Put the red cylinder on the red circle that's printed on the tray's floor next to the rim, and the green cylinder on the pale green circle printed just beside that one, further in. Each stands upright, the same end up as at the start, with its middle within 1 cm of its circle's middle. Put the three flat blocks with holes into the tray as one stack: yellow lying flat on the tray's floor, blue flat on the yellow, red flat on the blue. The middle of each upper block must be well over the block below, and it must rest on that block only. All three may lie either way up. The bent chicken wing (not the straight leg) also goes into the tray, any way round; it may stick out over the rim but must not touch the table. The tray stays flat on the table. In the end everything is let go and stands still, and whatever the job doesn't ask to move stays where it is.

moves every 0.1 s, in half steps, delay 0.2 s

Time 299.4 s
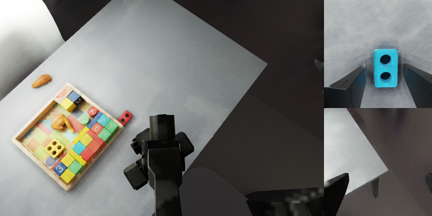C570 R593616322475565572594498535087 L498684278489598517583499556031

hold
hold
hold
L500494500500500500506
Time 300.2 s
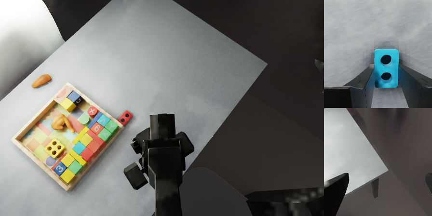C570 R593616322475565572594498535087 L498682278489598517583499556023

L501468502
L501478502
L500490500
hold
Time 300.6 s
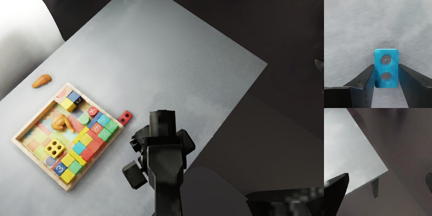C570 R593616322475565572594498535087 L498677278489598517583499556023

hold
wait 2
L489498506
L466494521500496500500
L429486538500490500500
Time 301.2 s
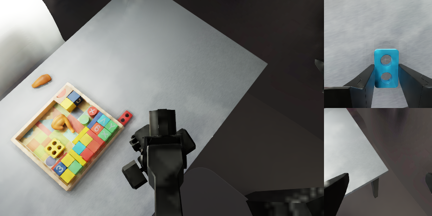C570 R593616322475565572594498535087 L498676278489598517582499557024

L393482550500484500500
L359482550500482500500
L333484539500480500500
L317488522500480500500
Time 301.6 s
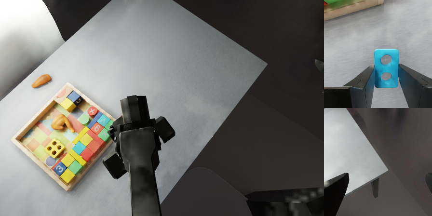C570 R593616322475565572594498535087 L478674287488598516576499564024

L311492503500480500500
L324496485500480500500
L346500471501482502500
L381502468501488502500
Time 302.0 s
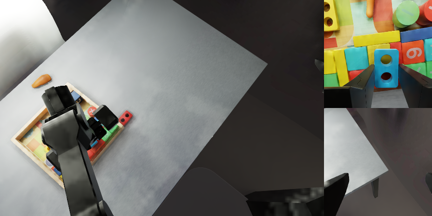C570 R593616322475565572594498535087 L441673288486598514567499575024

L429502477500494500500
L470500491
hold
hold
